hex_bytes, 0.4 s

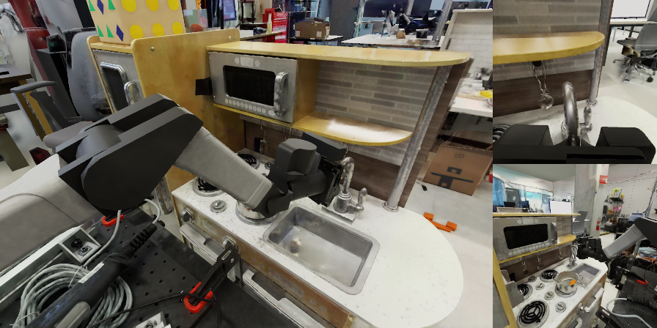R 203 384 461, 80 24 54, 56 1 -83, 17. Camera 575, -2 54 84, 100 4 0

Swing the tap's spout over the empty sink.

7FB80A8007FD7F7801BEF
